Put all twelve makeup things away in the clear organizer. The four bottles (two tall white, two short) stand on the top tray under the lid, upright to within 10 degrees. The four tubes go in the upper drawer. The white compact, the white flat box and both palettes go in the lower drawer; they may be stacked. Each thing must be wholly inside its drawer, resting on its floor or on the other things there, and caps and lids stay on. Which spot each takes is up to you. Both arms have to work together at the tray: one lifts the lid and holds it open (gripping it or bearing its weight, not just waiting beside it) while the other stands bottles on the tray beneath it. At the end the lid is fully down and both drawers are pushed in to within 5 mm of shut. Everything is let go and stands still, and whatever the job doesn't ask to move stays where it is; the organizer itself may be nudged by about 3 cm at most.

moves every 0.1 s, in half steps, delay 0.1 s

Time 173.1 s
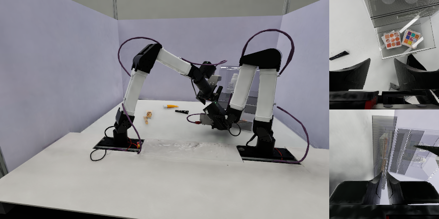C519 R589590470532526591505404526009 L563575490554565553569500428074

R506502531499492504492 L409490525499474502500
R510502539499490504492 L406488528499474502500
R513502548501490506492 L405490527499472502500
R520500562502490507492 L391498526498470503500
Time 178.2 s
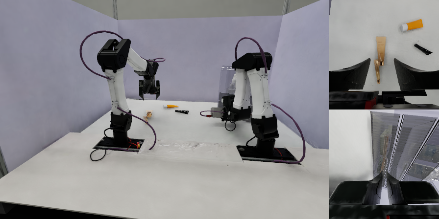C519 R609591494536527589503404528009 L477574518494567574600500508074

R476502517503484512492 L492514491495500503500
R476502517503484512492 L492514491495500503500
R475502516503484512492 L492516491495500503500
R475502516503484512492 L492514491495500503500
R476502517503484512492 L492516491495500503500
R476502517503484512492 L492514491495500503500
R476502517503484512492 L492516491495500503500
R475502516503484512492 L492516491495500503500
R475502516503484512492 L492516491495500503500
R474502513503484512536 L492514491495500503500
R473502512503484512536 L492514491495500503500
R471502508503484512532 L492514491495500503500
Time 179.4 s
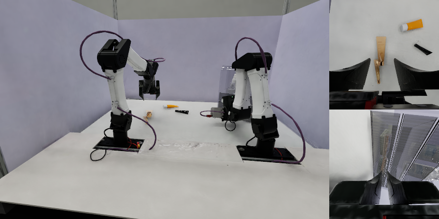C519 R609592494537529588503405530042 L477574518494567574600500508074

R463494509506484512500 L492514491495500503500
R448484485507484513500 L492514491495500503500
R434474461507484513500 L493514492495500503500
R432474457506482512500 L495510493
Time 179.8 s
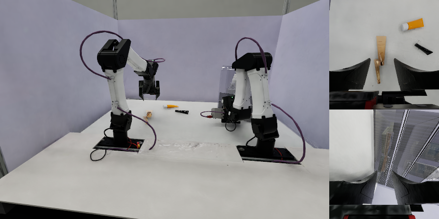C519 R608590492537527589502404528044 L477575517494567574600500508074

R450436466504484514500 L497508495
R475410477497486513500 L497508495
R492434488494488511500 L497506495
R491478498490484510500 L497506495
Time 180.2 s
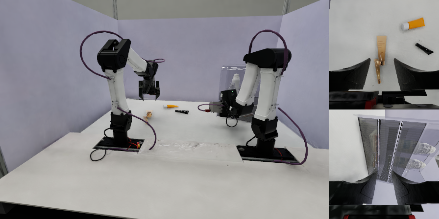C519 R605570487536517592507401515044 L477575517494567574600500508074

R489540511479484504500 L497506495
R485566516473480502500 L497506495
R477544520484476508500 L497506495
R473524525494474511500 L497506495
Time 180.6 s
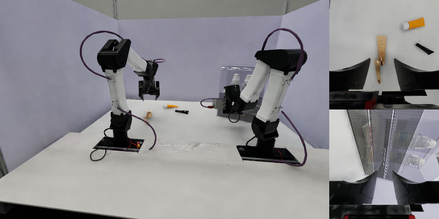C519 R610575487539524589504403524044 L476575517494568574600501508074

R469522524494474511500 L497506498
R463520521496474512500 L497504498
R458514521497474513500
R457512519500474513500
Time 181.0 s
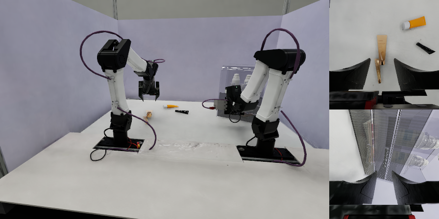C519 R611576488539525589503404526044 L476575517494568573600501508074

R458510518500476513500
R459510516500476513500
R459510516500476513500
R459510516500476513500
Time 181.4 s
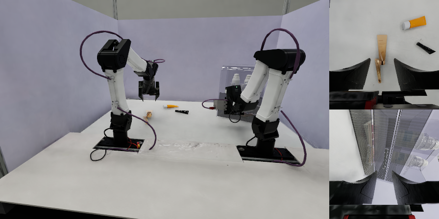C519 R610576488538525589502404526044 L476575517493568573600501508074

R459512516500476513500
R459510516499478514500
R459512516499478514500
R460512515499478514500
R460512515499478514500
R460512515499478514500
R460512515499478514500
R460512515499478514500
R463512514500478513500
R467510512499482512500
R474508510499486507500
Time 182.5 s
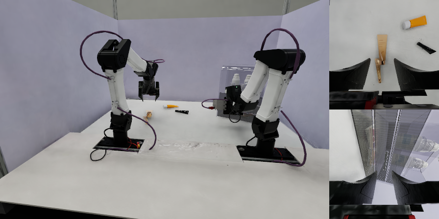C519 R609577489534526590505404526044 L476575517493568573600501508074

R478506508499488507500
R479506507499488504500
R479504507499488504500
R482504506499490504500
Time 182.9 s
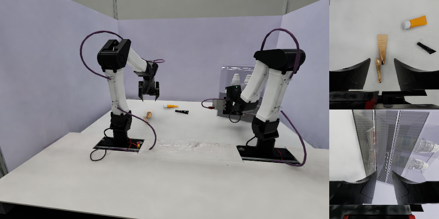C519 R608577489533527591505404526044 L476575517493568573600501508074

R482504506499490504500
R482504506499490504500
R482504506499490504500
R482504506499490504500
R482504506499490504500
R483504505499490504500
R488502503500492503500
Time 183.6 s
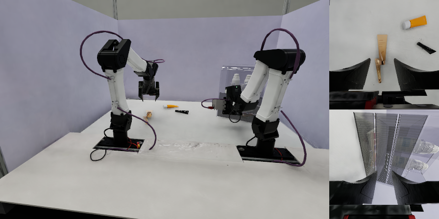C519 R607577489530527591506404527044 L476575517493568573600501508074

R492502501
R496502499
R497500500
hold
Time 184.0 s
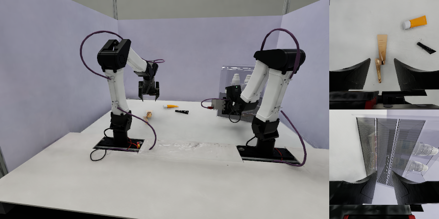C519 R606578490528528592506404527044 L476576517493568573600501508074

hold
R506500512 L500510503
R511500524500502500500 L501520506
R513498528 L501522506
R514494531 L501522508
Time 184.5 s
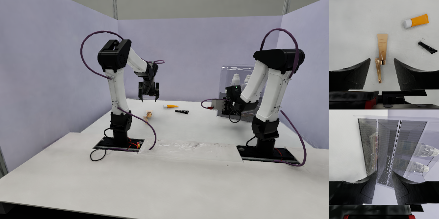C519 R607579491528529591506404529044 L476579516493570571600502508074

R509488527 L503514512505502497500
R507490523 L505510517508502496500
R505490519 L506504515508502496500
R505490517 L508504516505502497500
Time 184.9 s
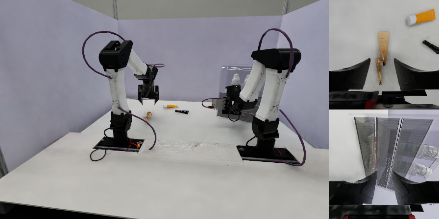C519 R608579494528530591507405529044 L475582516492570571600503508074

R506488515 L509504515505502497500
R506486515 L509508515505502497500
R506486515 L509510515505502497500
R504488514 L508504512505502497500
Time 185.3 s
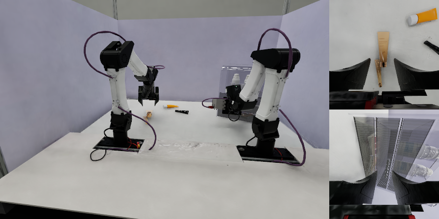C519 R608579494528530591507405529044 L475584517492570571600503508074

R504488514 L507498511507502495500
R504490514504500498460 L507494511507502495500
R504488514504500498460 L507492511507502495500
R503488512504500498469 L508490509505502497500
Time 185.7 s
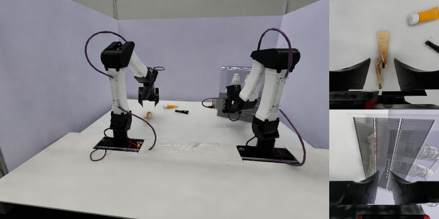C519 R608578495528528592508404527008 L475585517492570571600503508074

R505500507500500497493 L508492509505502497500
R505500507498500496493 L508492509505502497500
R505500507498500496493 L507492508505502497500
R505500507 L507492508505502497500
R505500507 L507492508505502497500
R505500507 L507492508505502497500
R505500507 L507492508505502497500
R505500507 L507492508
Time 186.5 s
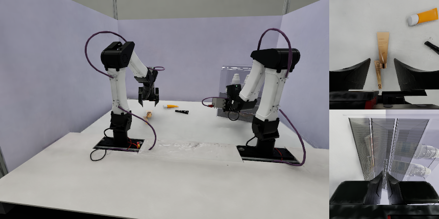C519 R608578495528528592508404527008 L475585518493569572600502508074

R505500507 L506494505
R505500507 L503494502
R505500507
R505500507
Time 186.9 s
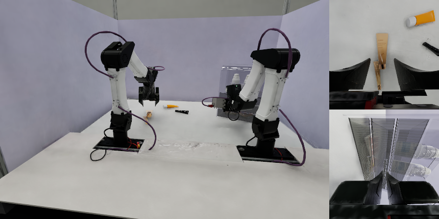C519 R608578495528528592508404527008 L476584518494569572600501508074

R505500507
R505500507 L500522510
R505500507 L497546520500498500500
R505500507 L495570526
R505500507 L495582529500496500500
R505500507 L498562522
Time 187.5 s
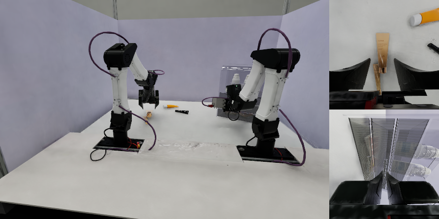C519 R608578495528528592508404527008 L474594520492570571600502509074

R505500507 L504538521507498498500
R505500507 L506514518510500497500
R505500507 L506508515508500496500
R505500507 L503508510
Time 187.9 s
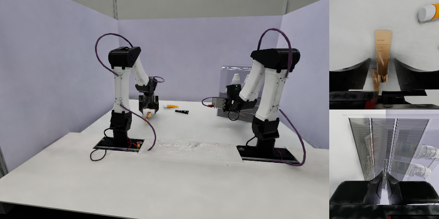C519 R608578495528528592508404527008 L475599522493569572600501509074

R505500507 L502510507
R505500507 L502508504500498500460
R505500507 L502506501500498500460
R505500507 L500506500500498500460
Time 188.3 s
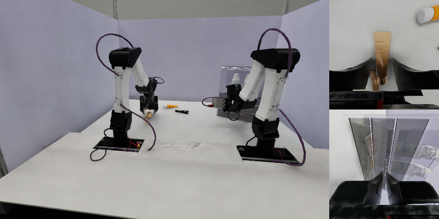C519 R608578495528528592508404527008 L475600523493568573600501509039

R505500507 L500504500500498500483
R505500507 L500504500500498500484
R505500507 L500504500500498500484
R498500499 L500474500
R493500489 L500444500
R491500485 L501428498
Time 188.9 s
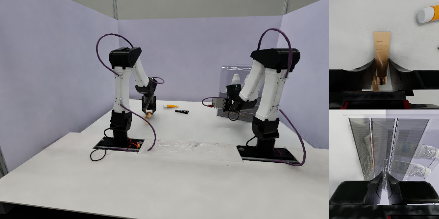C519 R608578495529528592508404527008 L474600521492570571600502509039

R484500472 L519408489500508500490
R477502459 L537392486507516498490
R472500452 L550390478507522498490
R471500446 L563402466507528498490
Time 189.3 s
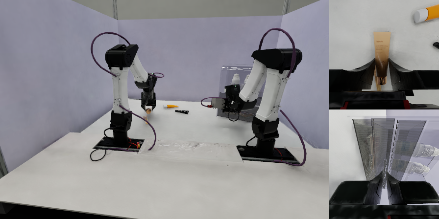C519 R605578490529528591508404527008 L477589518496570571600502504039

R469500445 L572412460504532498490
R469500442 L574422454504534498490
R476500456 L557434466503526500490
R476500456 L557430466504528498490
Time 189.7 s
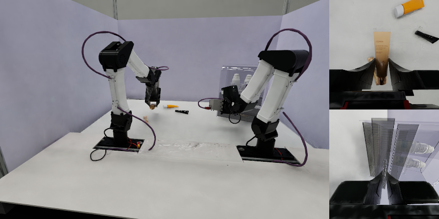C519 R601578483529528591508404527008 L485583511506571571599502489039

R473498453 L561426464507528498490
R466500443 L570420456508532496490
R476498453 L560424466508526496490
R478498457 L563422466508528493490
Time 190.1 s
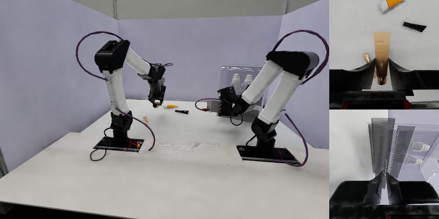C519 R596578476529528592508404526008 L494578504516571569597502475039

R478498460 L561424464507528495490
R474498456 L568422457505532497490
R480498467 L559428465507526495490
R484496472 L566426465507528495490
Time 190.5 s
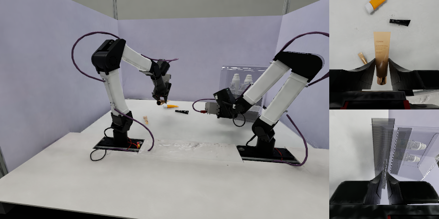C519 R592577470528527592507404525008 L503572498527571565592502460039

R486496476 L566430465507528495490
R484496472 L578428460507532495490
R489496479 L566436468507526495490
R491496483 L572442473505526494490
